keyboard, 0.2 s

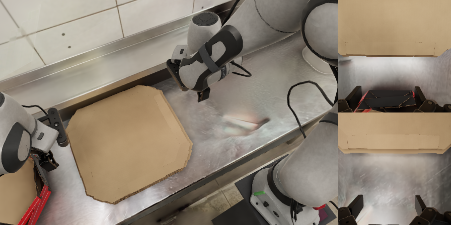R 97 814 529, 0 100 -1, -45 1 89, 85. L -393 814 277, -1 100 0, 45 1 -89, 86. Camera 988, 0 88 47, 100 0 0

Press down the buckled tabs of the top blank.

L> x1
